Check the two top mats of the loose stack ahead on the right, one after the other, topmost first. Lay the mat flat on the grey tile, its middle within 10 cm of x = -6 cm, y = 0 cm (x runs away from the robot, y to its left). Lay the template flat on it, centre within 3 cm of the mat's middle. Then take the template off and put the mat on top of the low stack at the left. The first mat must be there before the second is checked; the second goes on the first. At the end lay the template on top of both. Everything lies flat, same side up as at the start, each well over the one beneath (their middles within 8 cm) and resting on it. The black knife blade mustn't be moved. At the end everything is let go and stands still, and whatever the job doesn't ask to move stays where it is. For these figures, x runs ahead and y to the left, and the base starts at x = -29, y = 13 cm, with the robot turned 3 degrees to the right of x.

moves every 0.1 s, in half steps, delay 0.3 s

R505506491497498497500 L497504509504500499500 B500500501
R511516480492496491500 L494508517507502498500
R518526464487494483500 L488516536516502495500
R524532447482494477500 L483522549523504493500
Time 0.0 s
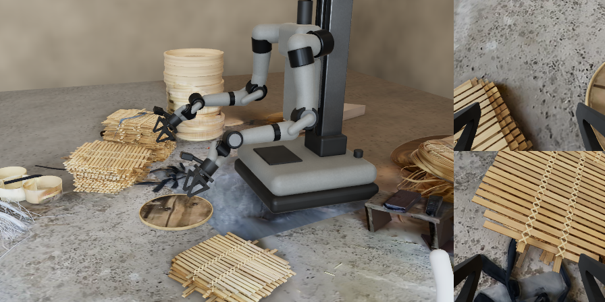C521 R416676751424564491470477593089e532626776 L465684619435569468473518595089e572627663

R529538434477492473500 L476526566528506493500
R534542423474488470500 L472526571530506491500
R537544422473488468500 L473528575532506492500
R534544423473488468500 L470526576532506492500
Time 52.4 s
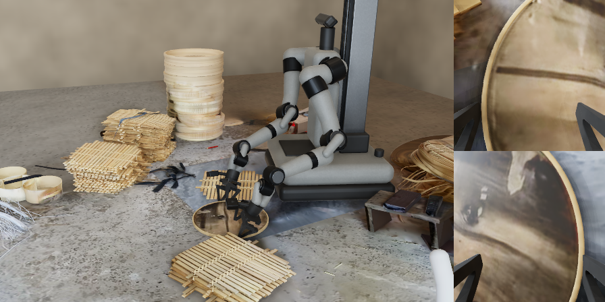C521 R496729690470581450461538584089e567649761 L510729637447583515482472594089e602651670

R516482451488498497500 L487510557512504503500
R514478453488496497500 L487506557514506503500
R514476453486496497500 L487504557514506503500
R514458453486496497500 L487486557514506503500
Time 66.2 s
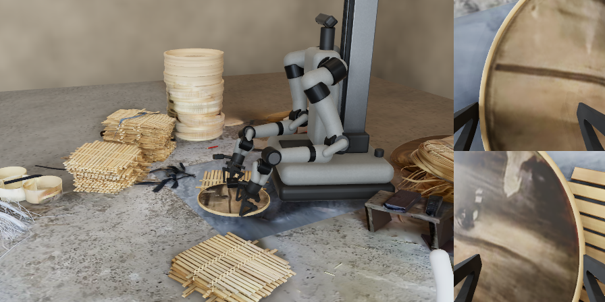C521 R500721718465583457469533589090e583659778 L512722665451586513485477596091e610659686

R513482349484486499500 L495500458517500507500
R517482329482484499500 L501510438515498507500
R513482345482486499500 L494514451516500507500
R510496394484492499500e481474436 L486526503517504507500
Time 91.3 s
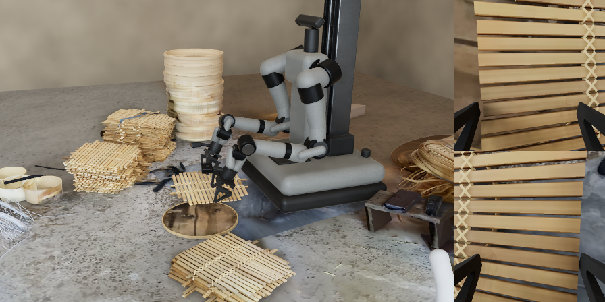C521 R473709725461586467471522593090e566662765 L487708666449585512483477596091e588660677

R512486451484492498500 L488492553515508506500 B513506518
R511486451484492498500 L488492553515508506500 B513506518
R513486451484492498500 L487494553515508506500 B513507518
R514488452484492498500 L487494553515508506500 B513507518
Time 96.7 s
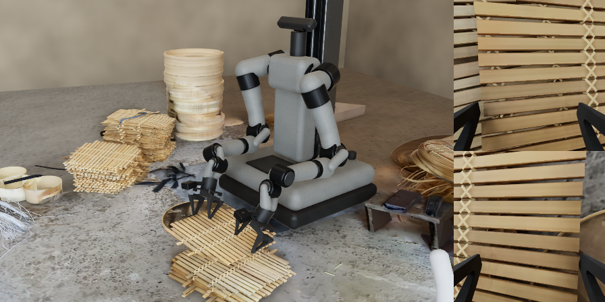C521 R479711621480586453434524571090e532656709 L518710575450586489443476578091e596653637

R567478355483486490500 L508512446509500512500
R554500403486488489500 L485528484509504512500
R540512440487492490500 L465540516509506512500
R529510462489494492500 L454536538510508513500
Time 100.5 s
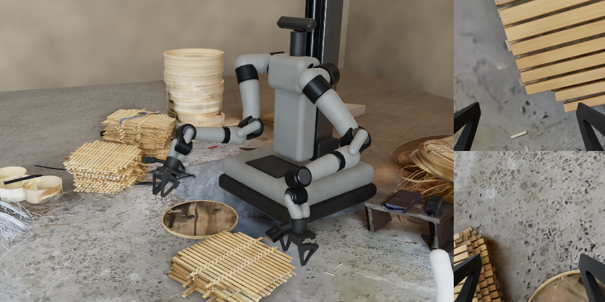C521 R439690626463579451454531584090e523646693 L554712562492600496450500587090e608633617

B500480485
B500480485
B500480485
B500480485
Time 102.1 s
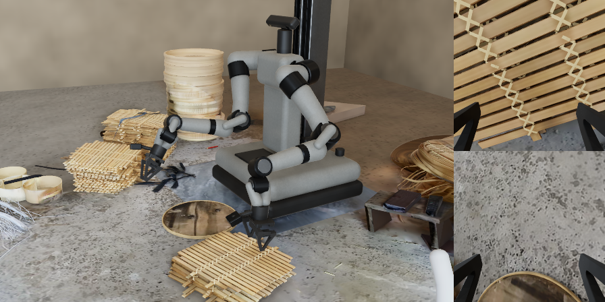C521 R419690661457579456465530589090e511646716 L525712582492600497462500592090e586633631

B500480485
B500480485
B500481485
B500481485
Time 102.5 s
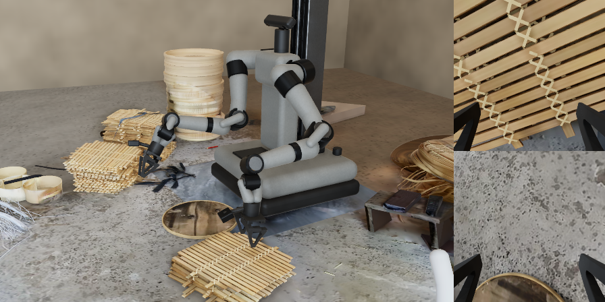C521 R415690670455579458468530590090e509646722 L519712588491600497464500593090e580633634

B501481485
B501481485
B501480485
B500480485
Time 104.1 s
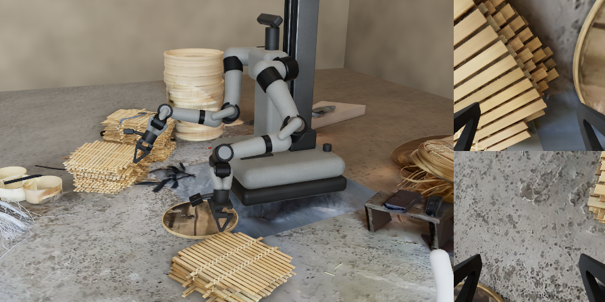C521 R401690707450579464480530593090e501646748 L493712613491600498477500597090e561633651

B500480485
B500480485
B500480485
B500481485
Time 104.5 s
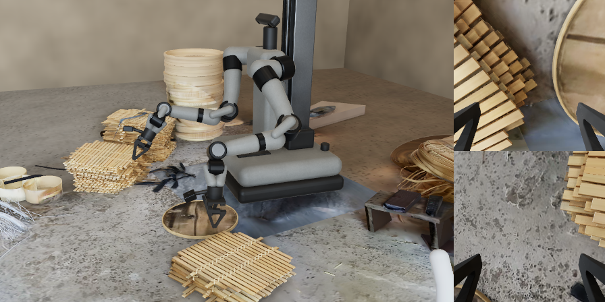C521 R398690717449579465483530594090e499646754 L488712620491600498480500598090e556633656

B499481485
B499481485
B499481485
B499481485
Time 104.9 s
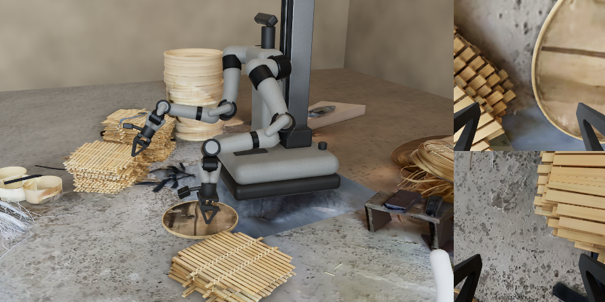C521 R395690727448579467486530594090e498646760 L482712627491600499483500599090e551633660

B499481485
B499481485
B502482485
B506484485
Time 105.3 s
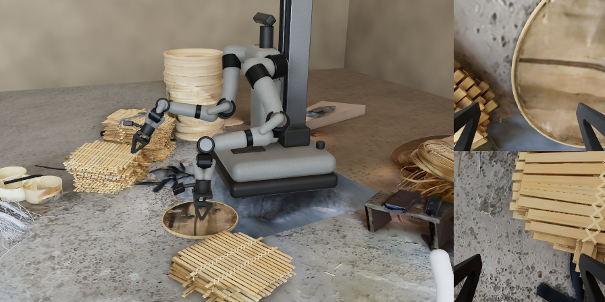C521 R393690736447579468489530595090e496646767 L476712634491600499486500599090e547633665

B509486485
B512487485
B514488486
B514488485
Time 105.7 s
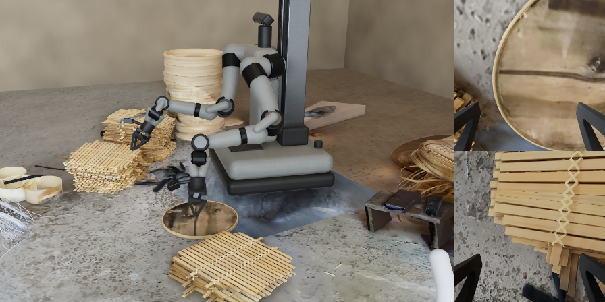C521 R391690746446579470492530595090e495646773 L471712640491600499489500599090e542633670

B515488485
B515488485
B515487485
B515487485
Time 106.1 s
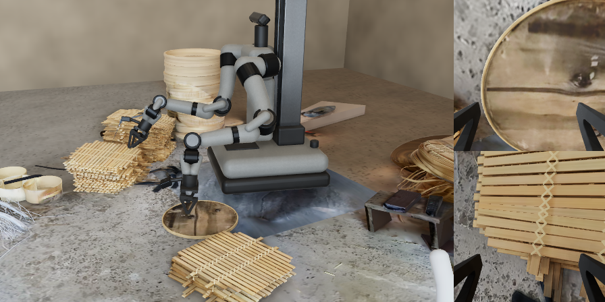C521 R386690753445579472495530595090e491646777 L463712645491600500492500600090e535633672

B514487485
B514488485
B514488485
B514488486
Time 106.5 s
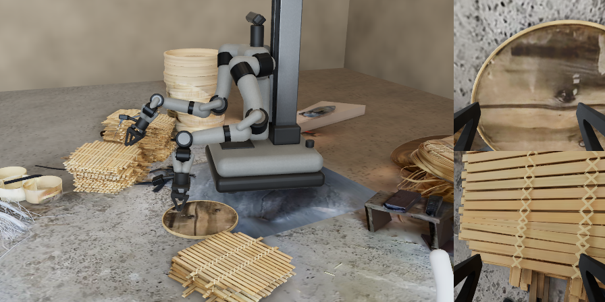C521 R381690760444579474498530595090e487646781 L454712650491600500496500600090e528633675

B515488486
B515488486
B515488485
B515488485
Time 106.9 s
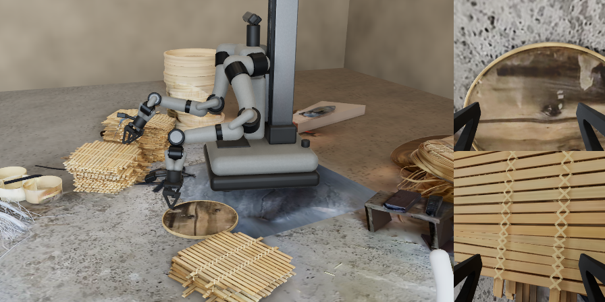C521 R377690768444579475501530595090e484646785 L447712656491600500499500600090e521633678

B514488485
B514488485
B514488485
B515488485
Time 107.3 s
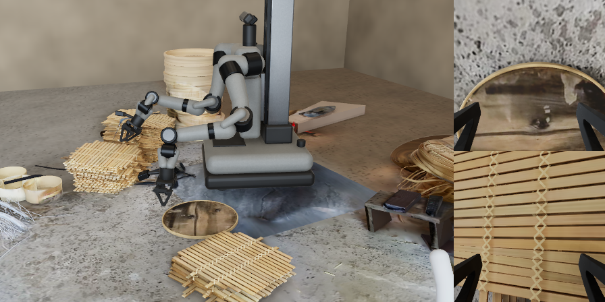C521 R373690776443579477504530595090e480646789 L439712661491600500502500600090e513633681

B511491490
B508494494
B504497498
hold
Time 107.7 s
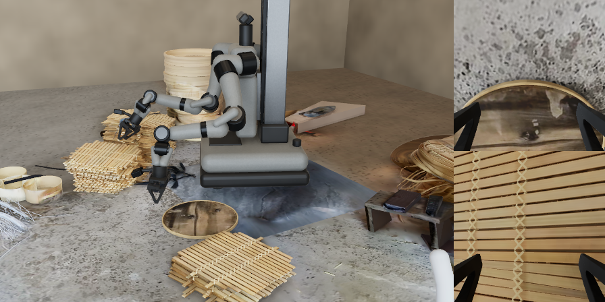C521 R369690783442579479507530595090e477646794 L432712667491600501505500600090e507633684

hold
hold
L502518496
L503532490500496500500
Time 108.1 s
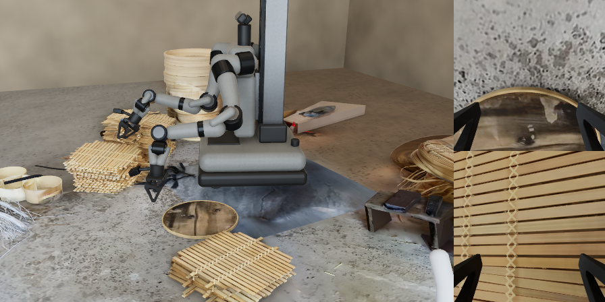C521 R368690786442579480508530595090e475646795 L429712669491600501506500600090e504634686

L507554486500494500500
L505566482500492502500
L505572480500492502500
L505570480500492502500
L505554490
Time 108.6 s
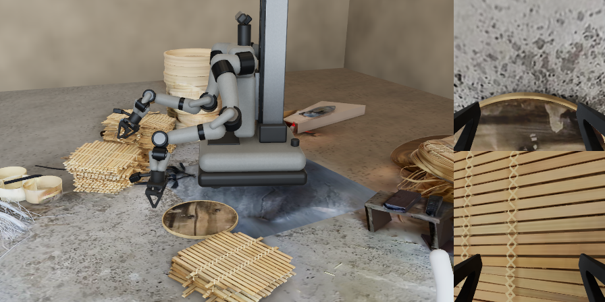C521 R368690786442579480508530595090e475646795 L430719666490600501503499600090e503635687

L504540496
L508526500500500498500
L518516501500500496500
L524510503500500494500
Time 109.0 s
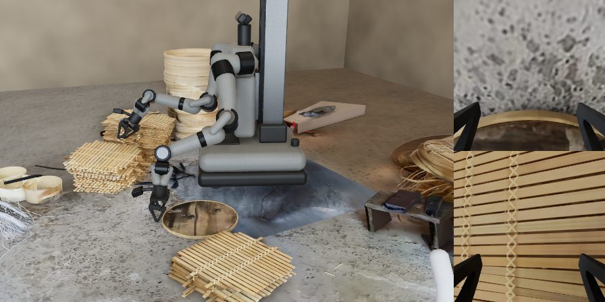C521 R368690786442579480508530595090e475646795 L432731663489599500498499600090e500638691

L530508502500500492500
L540506500499500490500
L542504501498500492500
L548506501500500492500
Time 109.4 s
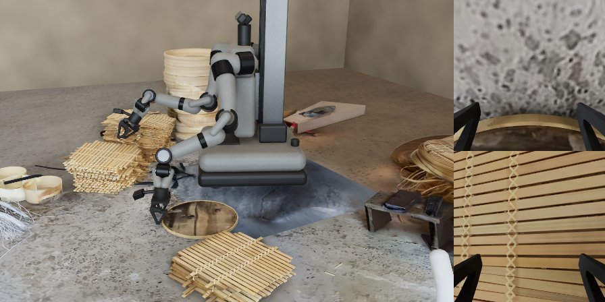C521 R368690786442579480508530595090e475646795 L435734663491600500498500600090e501639692

L556508497501498490500
L558508497501498488500
L556508499501500488500
L552506501499500490500
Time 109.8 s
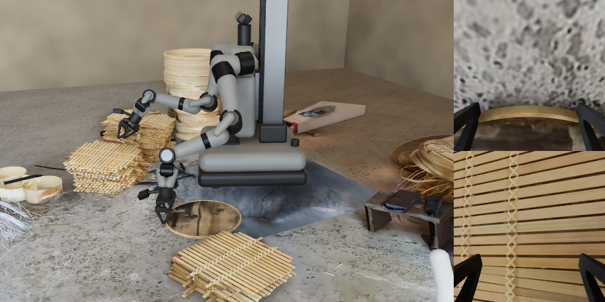C521 R368690786442579480508530595090e475646795 L440734664494600501500499600090e505639690

L554506501499498490500
L556508501501498490500
L556506501501500490500
L554506501501500490500
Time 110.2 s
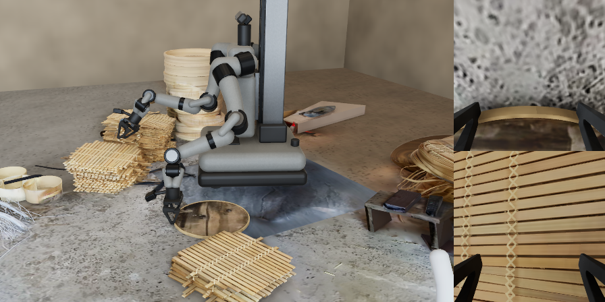C521 R368690786442579480508530595090e475646795 L448734664499600500499500600090e510639689

L552506501501498490500
L552504499499498490500
L552504501499500490500
L552504501501500490500e525490489
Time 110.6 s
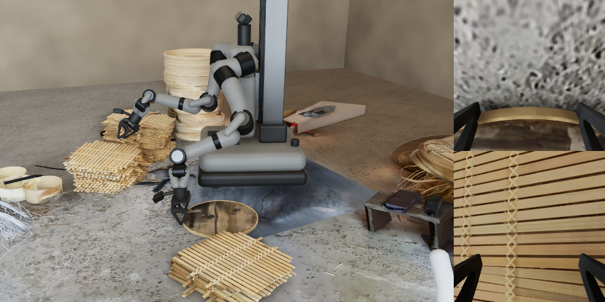C521 R368690786442579480508530595090e475646795 L457734664504600501499499600090e516639688

L554504501501500490500e523488487
L534484498498500492500
L516464497498500494500
L492438496
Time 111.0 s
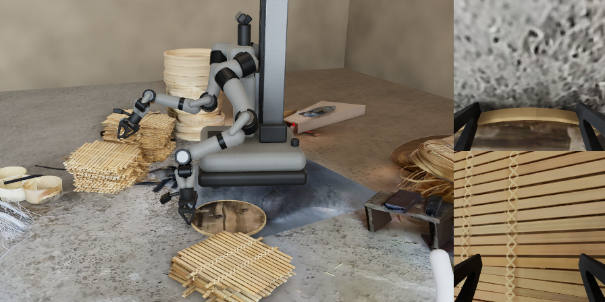C521 R368690786442579480508530595090e475646795 L465734665509600501499499600090e520638686

L480422495
L482434499
L490456499
L504484504
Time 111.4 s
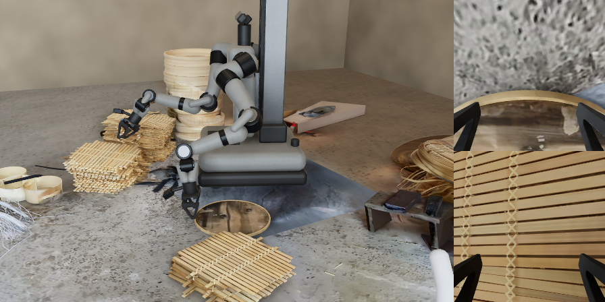C521 R368690786442579480508530595090e475646795 L467726665512599501499499600090e523635684

L506498506
L506502506
L504502504
L504502504
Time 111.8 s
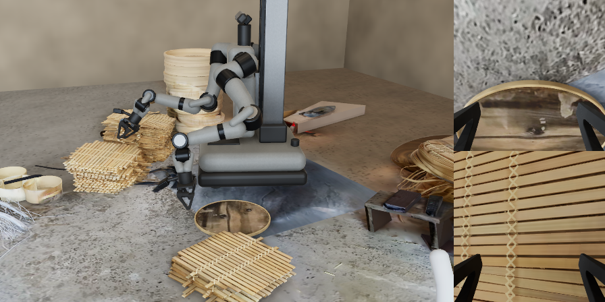C521 R368690786442579480508530595090e475646795 L464717663511599499499501600090e523632682

L504502504
hold
hold
L489494509502500504500
L477488517504500508500
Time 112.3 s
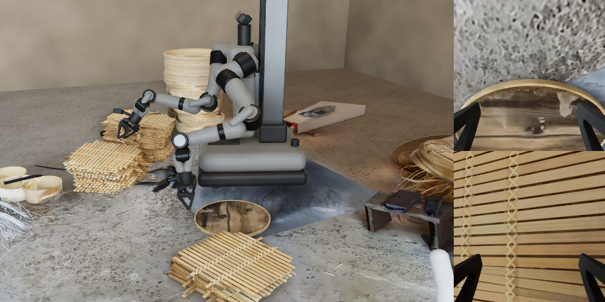C521 R368690786442579480508530595090e475646795 L464717664511599500499500600090e523632682

L452476533507498516500
L435468546511498523500
L416458561514500531500
L404450564514498533500e489522517
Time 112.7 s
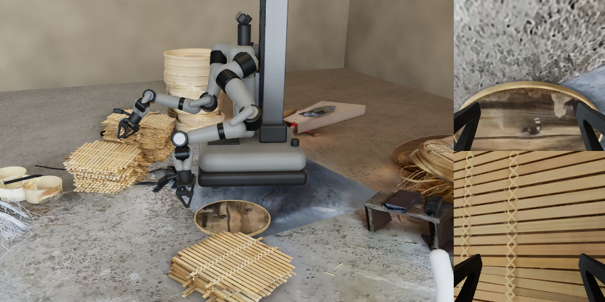C521 R368690786442579480508530595090e475646795 L461716666508600502499498600090e523633683

L398448570514498535500e481526521
L394448564512498535500
L392452570512498533500
R500502500 L391456576512498531500
